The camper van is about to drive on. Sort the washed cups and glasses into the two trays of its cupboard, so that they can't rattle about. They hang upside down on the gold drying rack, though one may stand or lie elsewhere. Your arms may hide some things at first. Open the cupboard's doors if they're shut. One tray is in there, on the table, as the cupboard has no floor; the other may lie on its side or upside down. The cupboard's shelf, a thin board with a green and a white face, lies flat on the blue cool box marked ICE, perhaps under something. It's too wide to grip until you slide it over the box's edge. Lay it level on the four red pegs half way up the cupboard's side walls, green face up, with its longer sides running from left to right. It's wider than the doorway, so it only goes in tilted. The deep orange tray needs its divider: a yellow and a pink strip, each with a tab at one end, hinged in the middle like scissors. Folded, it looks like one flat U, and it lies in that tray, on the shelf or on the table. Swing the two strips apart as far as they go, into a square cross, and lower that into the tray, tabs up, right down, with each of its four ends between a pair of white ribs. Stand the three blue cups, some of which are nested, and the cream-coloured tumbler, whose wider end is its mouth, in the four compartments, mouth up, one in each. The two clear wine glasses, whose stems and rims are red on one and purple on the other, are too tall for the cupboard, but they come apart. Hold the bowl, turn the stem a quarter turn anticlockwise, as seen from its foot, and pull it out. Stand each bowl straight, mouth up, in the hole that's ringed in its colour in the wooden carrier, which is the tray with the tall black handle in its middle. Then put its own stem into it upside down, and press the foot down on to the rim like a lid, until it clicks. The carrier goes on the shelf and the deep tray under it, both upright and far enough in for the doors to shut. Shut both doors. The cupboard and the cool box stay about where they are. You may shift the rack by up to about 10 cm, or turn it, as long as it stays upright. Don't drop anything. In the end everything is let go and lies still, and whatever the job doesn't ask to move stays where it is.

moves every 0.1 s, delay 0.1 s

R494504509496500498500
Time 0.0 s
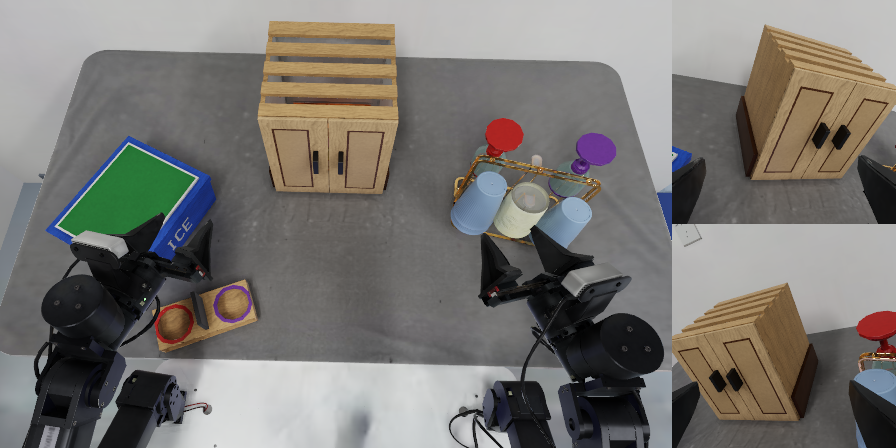C566 R560634307469512594590534526090 L444640315536521591590467472091

R488507518492500496500
R484511525490502494495
R481512527489502493495
R483510525490502494500
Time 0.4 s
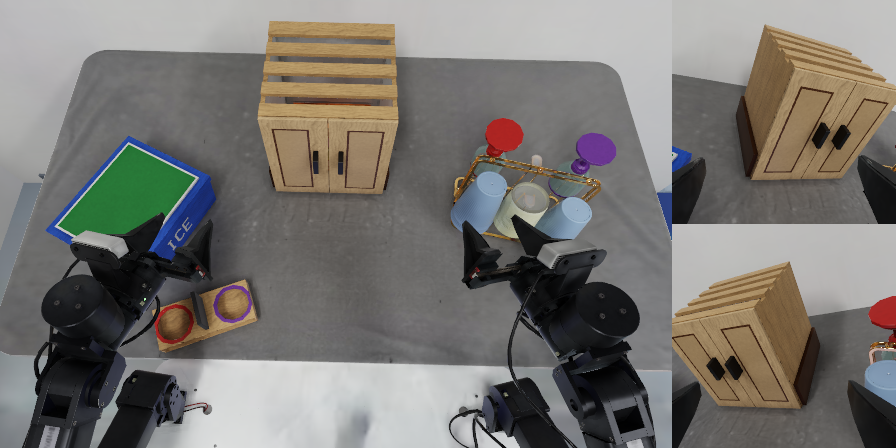C566 R552637315468526591592532524087 L444640315536521591590467472091

R482510524491503494490
R478511524491503494495
R476513525490503494491
R485508517493503496493
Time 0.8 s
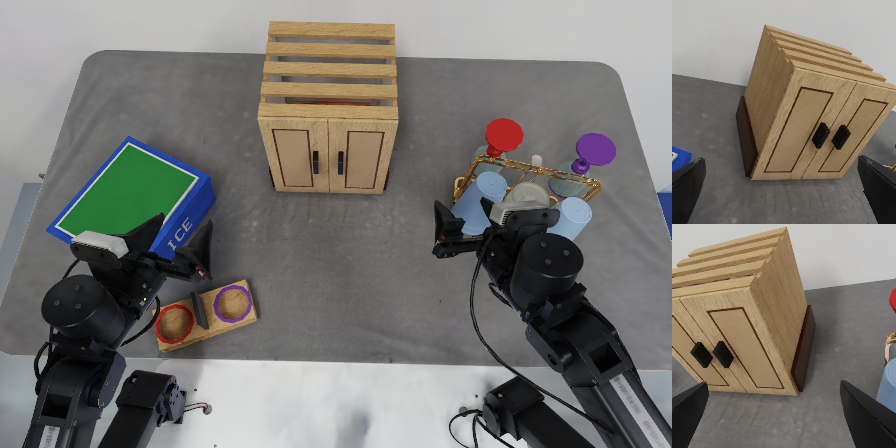C566 R543642325472540587595526518078 L444640315536521591590467472091

R484509515493503496490
R478511518492504495490
R473514522491504494490
R484511515493503495490
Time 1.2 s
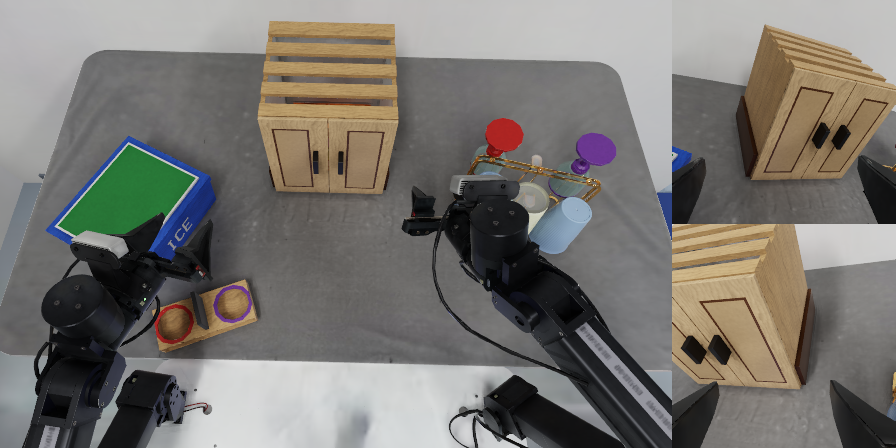C566 R535646332477551583597522513064 L444640315536521591590467472091

R484510514494503495490
R478512517493504495490
R472517519491504494490
R483513513494503495490
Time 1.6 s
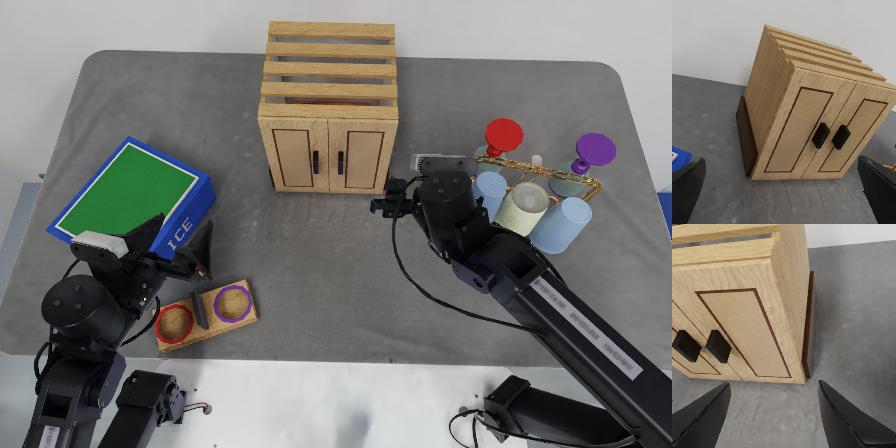C566 R526651339483560578598517509049 L444640315536521591590467472091

R483513512495503495490
R478514516494504494490
R472518518492504493490
R483515512494503495492
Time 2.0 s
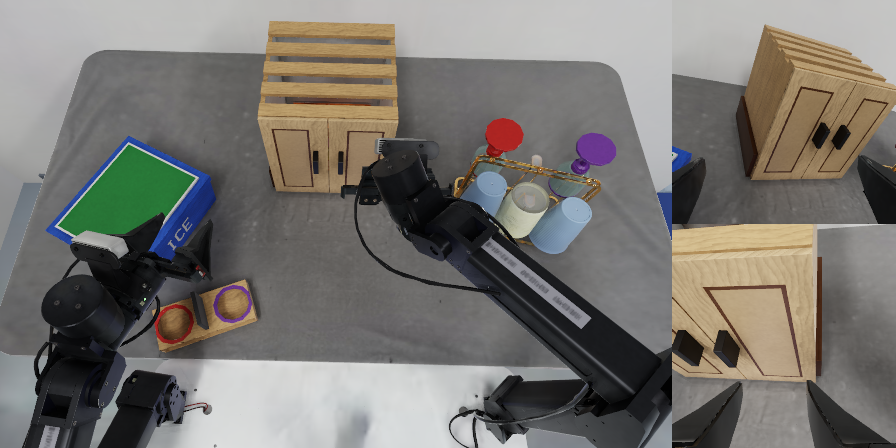C566 R518654344488566574599512505036 L444640315536521591590467472091

R484516511495503495494
R479517515494504494500
R474522517493504493500
R486517509495503495500
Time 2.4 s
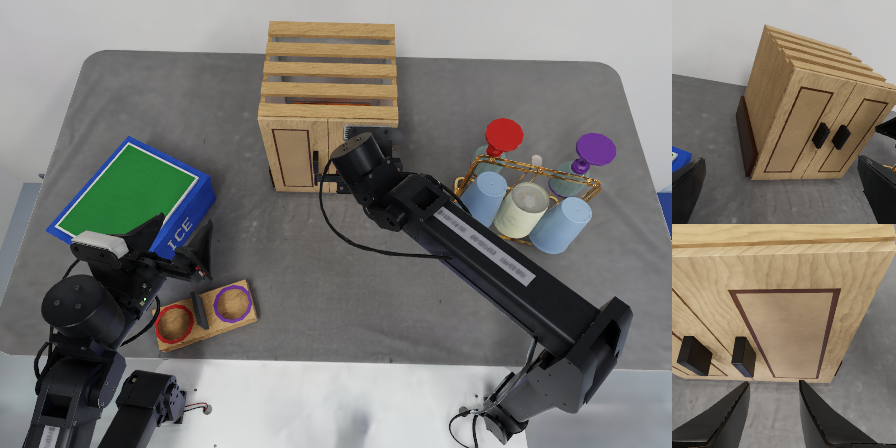C566 R508661351495573569600506501029 L444640315536521591590467472091

R489518511496503495500
R485520517496503495500
R487522514496503495500
R494522511496502496500
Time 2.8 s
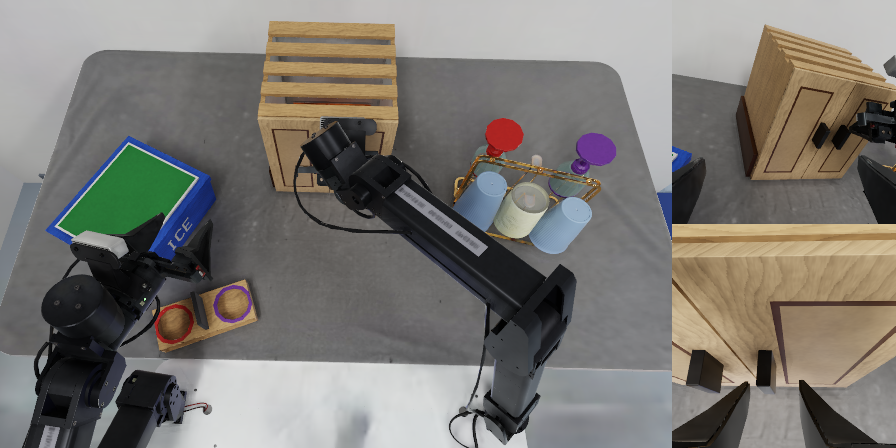C566 R503666355499576565600502499029 L444640315536521591590467472091

R497520514498502497500
R499520515
R500518512
R500510508500500499495
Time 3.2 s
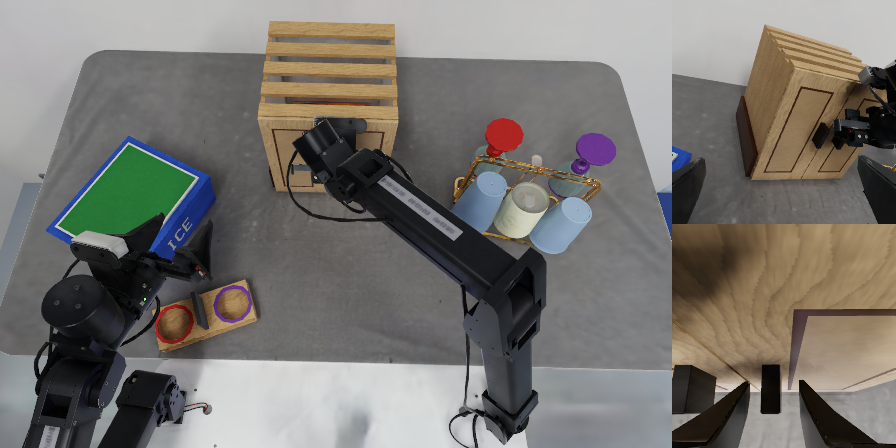C566 R502672360502577563600500497029 L444640315536521591590467472091

R499506504500500499495
R499506502500499499490
R499506502500499499490
R499504502500500499490
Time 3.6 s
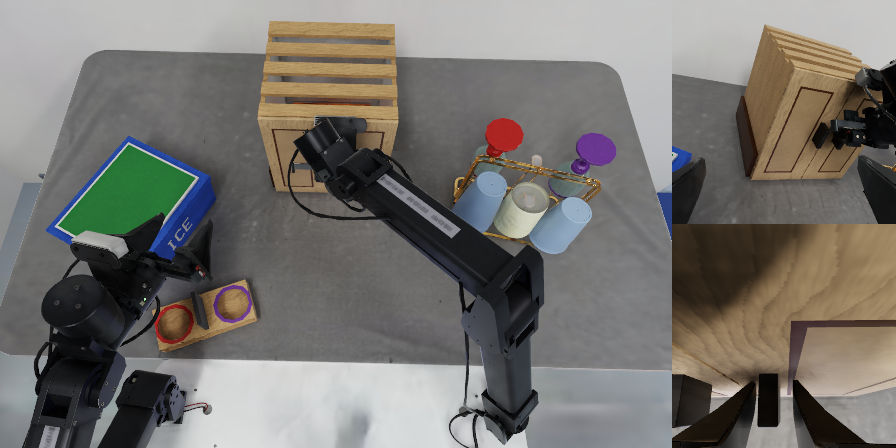C566 R502674361502577563600500497017 L444640315536521591590467472091

R499503502500500499492
R500503502500500499493
R500502502501500500495
R501502502500501500495
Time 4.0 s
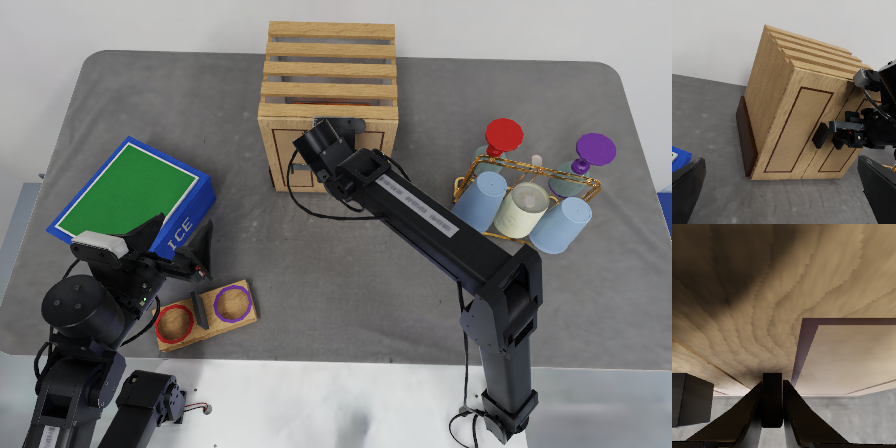C566 R502674361502577563600500498010 L444640315536521591590467472091

R501502502500501500495
R500502501500500500495
R500501501500500500505
hold
hold
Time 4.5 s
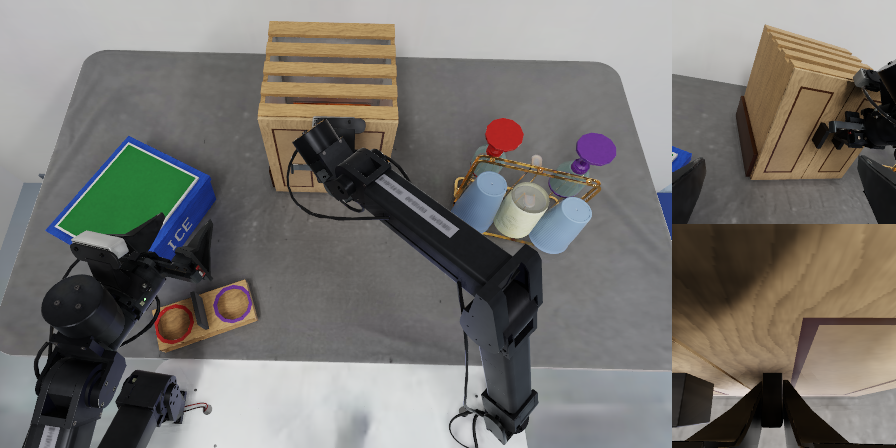C566 R502674361502577563600500498010 L444640315536521591590467472091

hold
R500501497500496500500
R500501494501492500500
R500502488500486499500
R501502485499482499500
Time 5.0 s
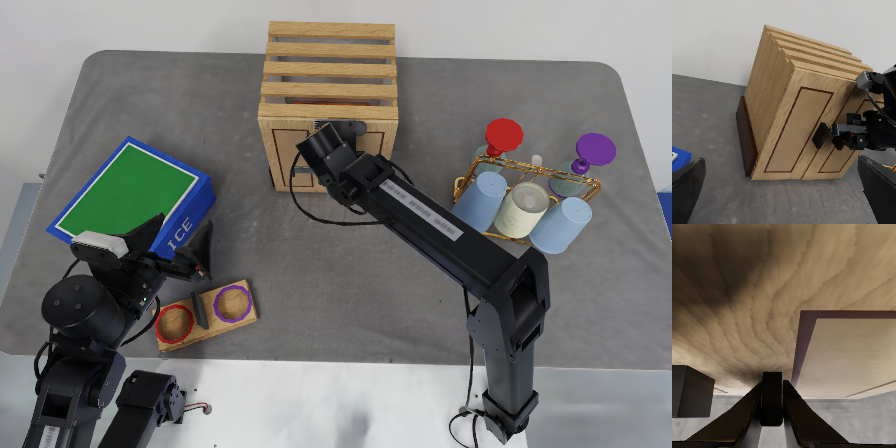C566 R502674359497576565600500505010 L444640315536521591590467472091

R503502482498479498500
R504502481498477498500
R505502481498477498500 L506503508497500502500
R507502482498476498500 L512506516493499504500
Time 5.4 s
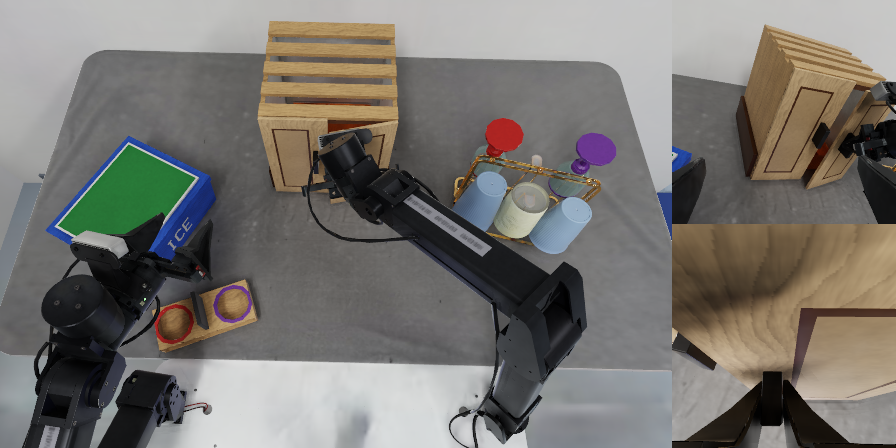C566 R503674353481576562596500529010 L446641316537522590590467471091

R507502483498478498500 L516509523491497506495
R508502485499480498500 L519509526490497507495
R507502488499484498500 L516508523491497506494
R507502489499485498500 L517508522492497506490
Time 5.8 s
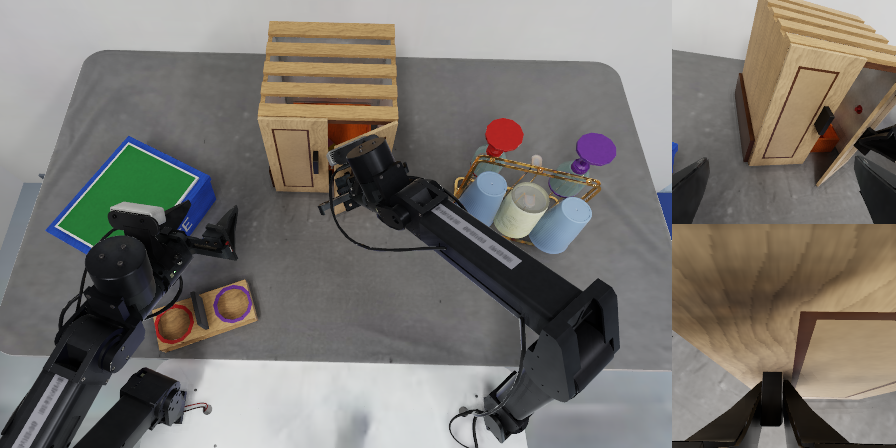C566 R506674348467576556587501550010 L454646325534538586593472476085

R508502489499484498500 L520510523491496506490
R509502489500484498500 L522512525490496507490
R509502490500484498500 L522512524490496507490
R510502491500484498500 L523513523490496507490
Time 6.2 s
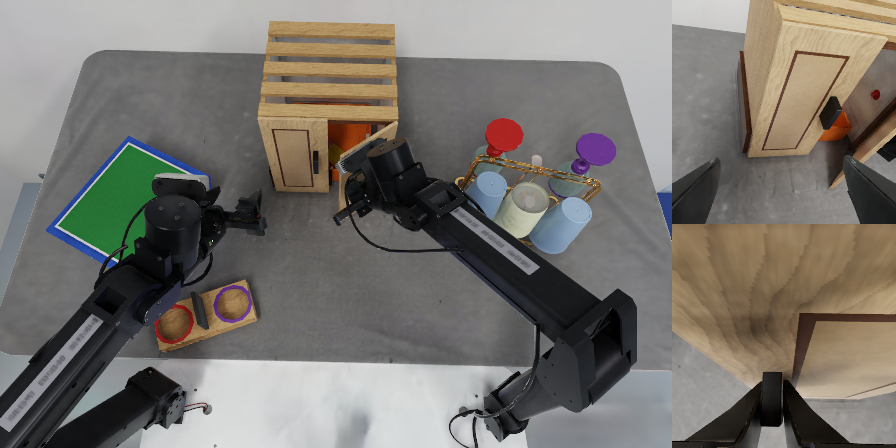C566 R508674345458576549577501564010 L463650334527552581596478482069

R510502491500484498500 L523514522491496507490
R507502493500489498500 L513509514494496505490
R508502494501490498500 L513510514495496505490
R510502494501488498500 L519512518493496506490
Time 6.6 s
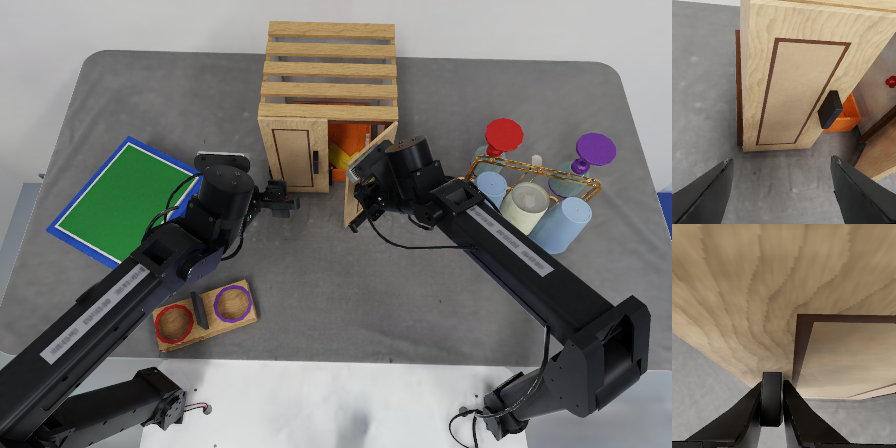C566 R511674343451576542567502574010 L471654340520561577598484487054

R511502493501485498500 L525517521491496507490
R508502495501490497500 L514511513494497505490
R509502495501490497500 L513512513495497505490
R511502495501487497500 L518514518494496506490
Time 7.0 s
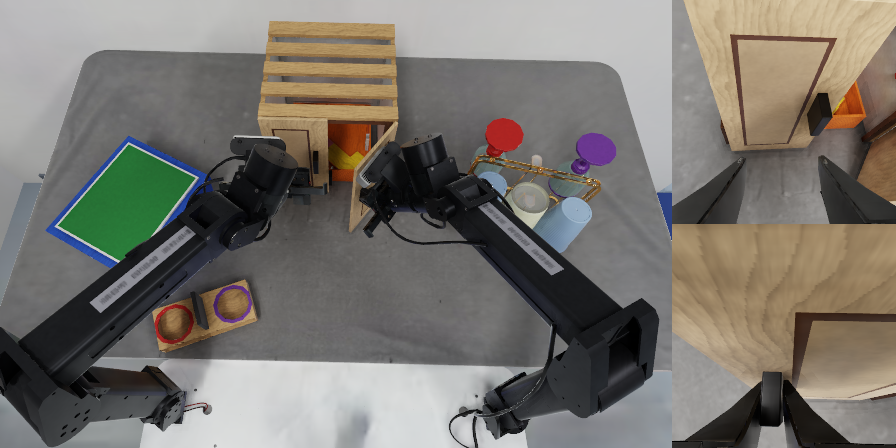C566 R513674341446576535556502583011 L479658347514568572599489491040

R513502494501485498500 L522519519493496507490
R515502495502483498500 L518523519493496507493
R517502495502481498500 L516524521494496507500
R512502497502486497500 L509517514496497505500
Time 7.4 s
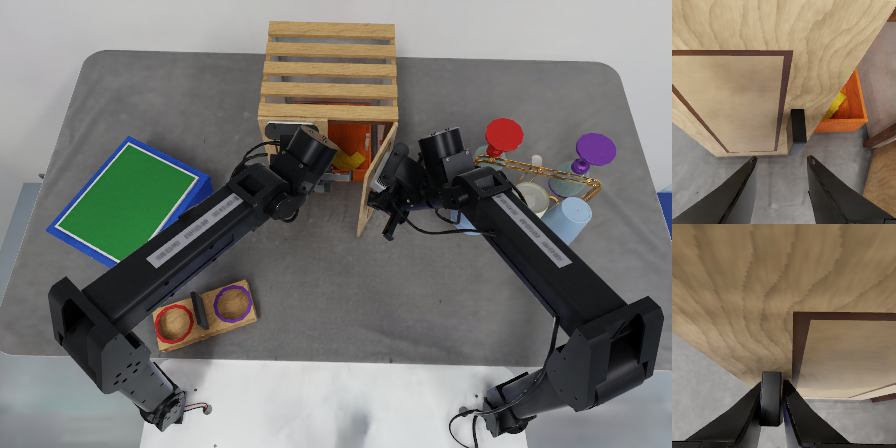C566 R517674339440576525541503591011 L488665353507574567600496494030

R513502498502486497500 L503516511498498503500
R516502498502483497500 L501515515
R518502498503480498500 L500517516
R519502499503479498500 L499515514
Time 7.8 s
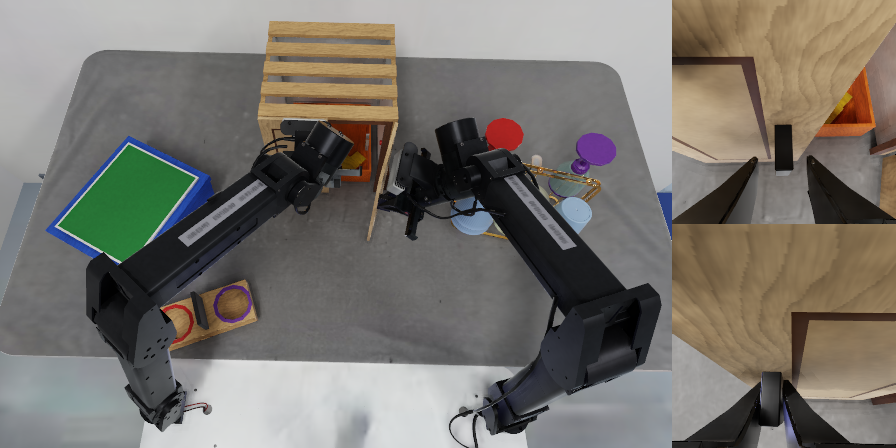C566 R522674337436576512521503598011 L490671358504576564600498496029

R519501501503479498500 L499508508500500501495
R518501502503480498500 L499505504500500501495
R513501502503486498500 L499503502500500501490
R510501503503489498500 L499503502500500501490
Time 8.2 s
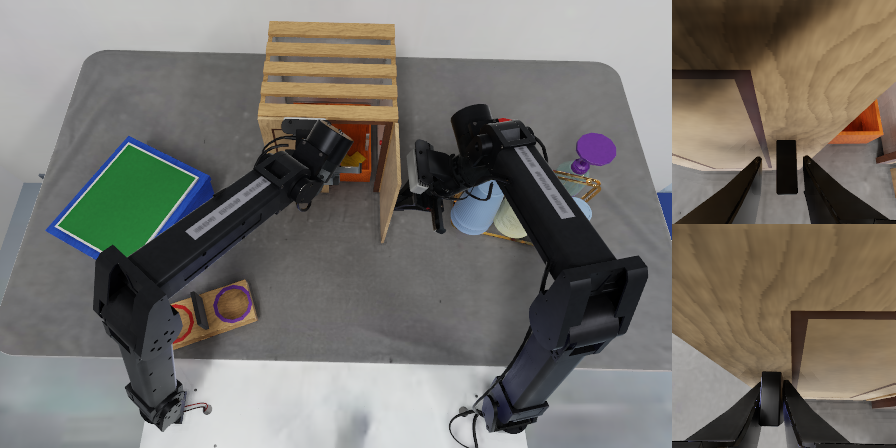C566 R528674337435576495495503600011 L490673360504576565600498497021

R510501503503490499500 L499503502499500501490
R510501504503489499500 L499503502499500501492
R508501504503491499500 L499503501499500501494
R508501504503491499500 L498503501500500501495
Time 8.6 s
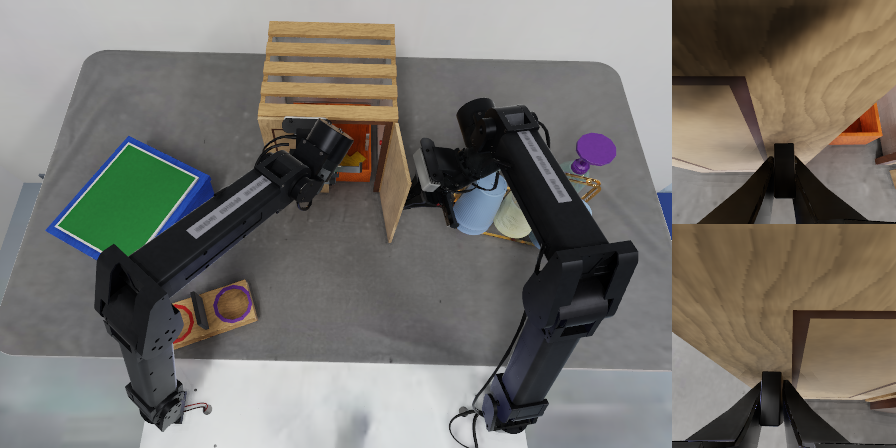C566 R531674337436576487483502599010 L490673361504576565600498496010

R508501504503491499500 L498502501500500501495
R506501504503493499500 L499502501500500501495
R504501503502496499500 L499502501500499501505
R502501502 L499502501
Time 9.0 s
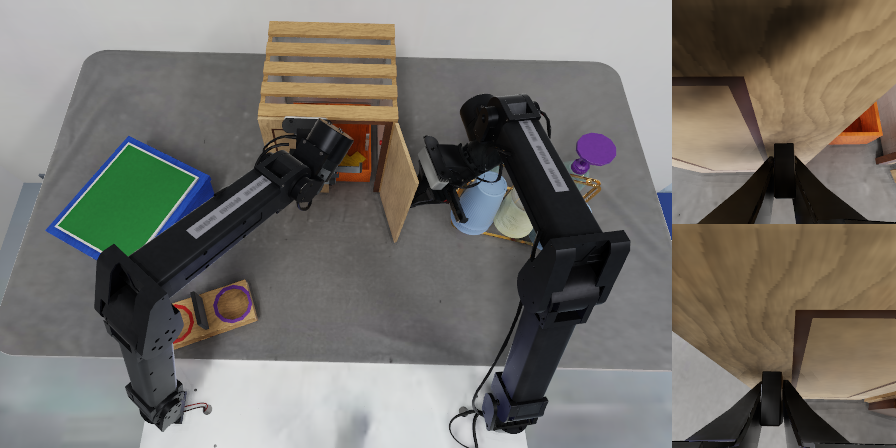C566 R533674338437576483475502597010 L490673361504576565600498496010

R501501502 L498502501
R501501502 L499502501
R501501502 L499501501
R501501502
